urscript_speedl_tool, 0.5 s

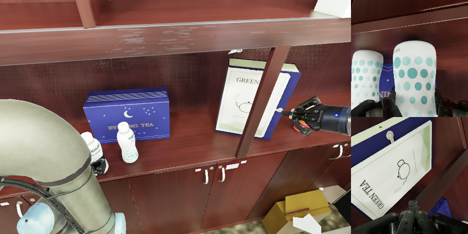R 386 393 491, -50 45 74, -34 68 -65, 0. L -317 594 458, 6 34 94, -100 0 6, 55. Camera 688, 0 64 77, 100 -1 0

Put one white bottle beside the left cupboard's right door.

speedl(in_tool([0.000, 0.000, 0.000, 0.00, 0.00, 0.00]), a=5) # right
rq_move(255) # right
speedl(in_tool([0.019, 0.002, 0.008, 0.00, 0.00, 0.00]), a=5) # left
rq_move(154) # left
